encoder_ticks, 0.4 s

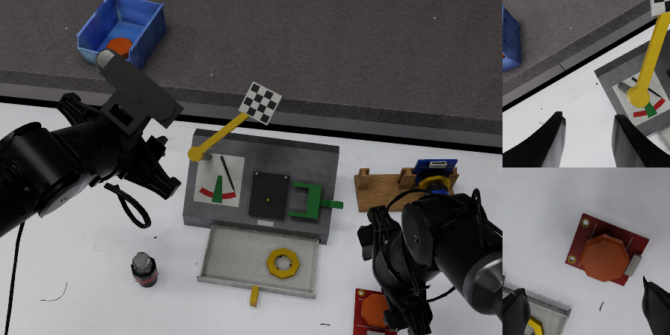R joints 21 100 -67 0 52 92, 332 -165 89, 13 6 -99, -91 -39 -14, 78. L joints -27 88 -68 25 29 -13, 408 153 239, 75 -11 -65, -40 -85 -33, 33. Camera 18 -46 758, 57 10 -81, 18 -98 0
2290,3189,1290,2047,2645,3090,78,1742,3052,1272,2337,2379,1895,33

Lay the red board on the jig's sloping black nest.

2282,3254,1263,2049,2698,3082,78,1742,3052,1272,2337,2379,1895,34
